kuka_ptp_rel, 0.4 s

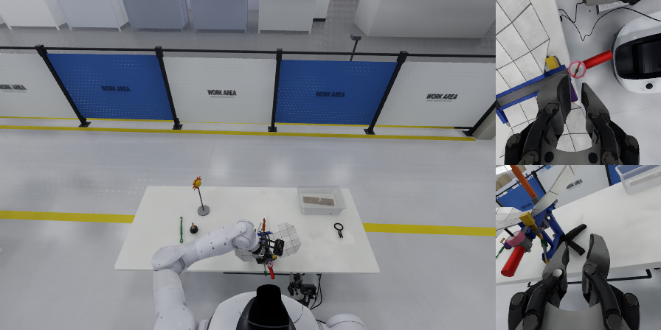R joints -101 -44 38 -111 -30 27 -54, 310 -176 148, 99 13 2, 13 -91 -39, 27. L joints 13 -63 -14 -99 18 -34 -67, 351 -41 221, -9 -48 -87, -98 20 -1, 13. Camera -101 44 1323, 70 2 -71, 3 -100 0

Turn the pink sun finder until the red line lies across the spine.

R: GRIP(26.8)
L: PTP_REL {A1 0.11, A2 0.08, A3 0.09, A4 -0.17, A5 0.16, A6 0.15, A7 0.18}
